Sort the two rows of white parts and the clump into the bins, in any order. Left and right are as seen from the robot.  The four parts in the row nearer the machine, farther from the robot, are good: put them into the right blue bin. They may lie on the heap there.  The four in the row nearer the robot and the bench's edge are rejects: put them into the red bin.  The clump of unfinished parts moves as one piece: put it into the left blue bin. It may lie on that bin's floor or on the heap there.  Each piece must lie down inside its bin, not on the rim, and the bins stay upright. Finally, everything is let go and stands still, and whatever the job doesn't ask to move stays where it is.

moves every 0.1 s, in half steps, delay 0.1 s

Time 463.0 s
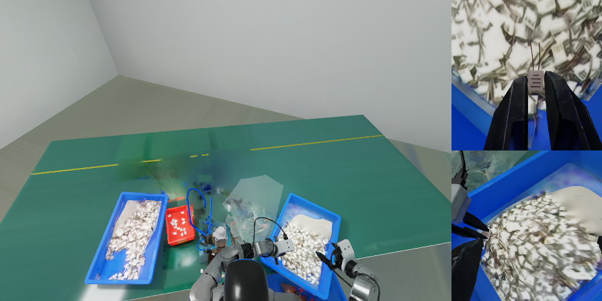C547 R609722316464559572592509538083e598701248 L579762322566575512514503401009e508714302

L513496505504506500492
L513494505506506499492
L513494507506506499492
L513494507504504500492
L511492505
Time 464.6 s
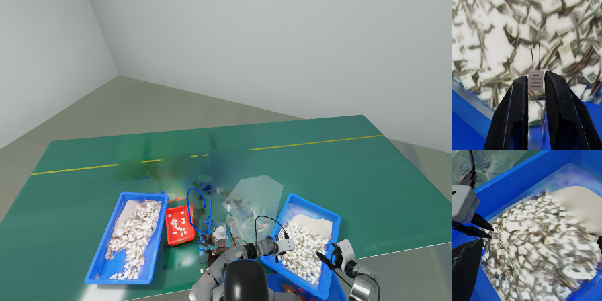C547 R609722316464559572592509538083e598701248 L580764323565576510511504401009e511713301

L510488499504502498492
L510488497504502498514
L510488499504502498510
L510488497504504498507
L510488499
L510488497
L508488499
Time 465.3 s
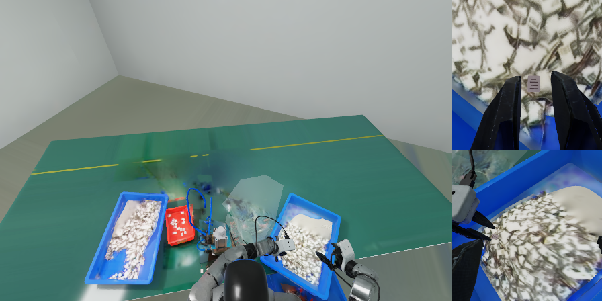C547 R609722316464559572592509538083e598701248 L580763323565576510511504401018e511713301

L505478493506496495500
L503468488505488493500
L504458478503484490500
L507454473503484490500
L502456476503486490500
L496458476503488490500
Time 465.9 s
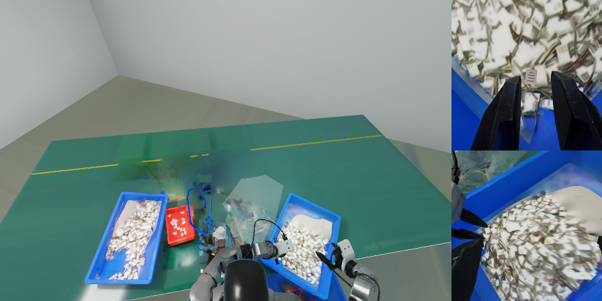C547 R609722316464559572592509538083e598701248 L578760322565574520523506403018e506716303

L492458479503490490500
L494458476503490490500
L492458479503490490500
L492460479501490490500
L490462481501494490500
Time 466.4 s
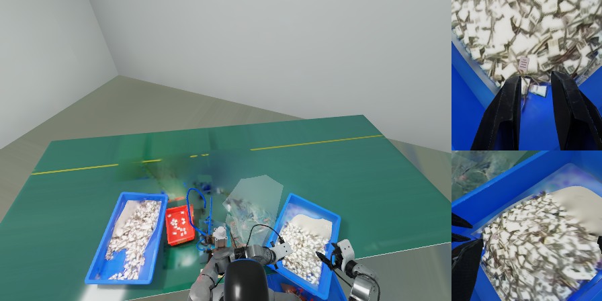C547 R609722316464559572592509538083e598701248 L574755318565571527533506406018e501721302

L486466481501498492500
L482470484501500492500
L484468477501502490500
L484468477501500490500
L486468479501500490500
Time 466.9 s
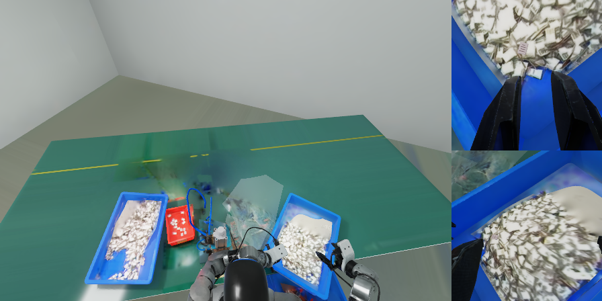C547 R609722316464559572592509538083e598701248 L568752315566569530537504407018e496726301

L484472479499504490500
L482476482499506492500
L480478480499506492500
L480478480499506492500
L480478480499506490500
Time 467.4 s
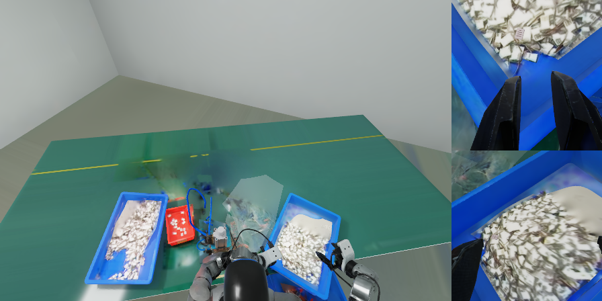C547 R609722316464559572592509538083e598701248 L562751311568568528537502407018e491729299

L482478482499508490500
L480480484499508492500
L480482482497508492500
L480484480497508492500
L480482480497510492500
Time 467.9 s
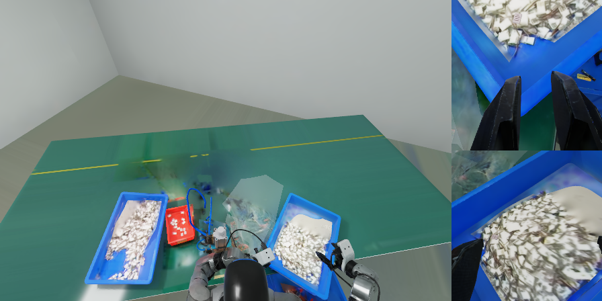C547 R609722316464559572592509538083e598701248 L555750309570567525534499406018e484731298

L480482480499510492500
L480484480497510492500
L480486482497508490500
L478486484499506490500e462494498
L479486486499506492500e461492496
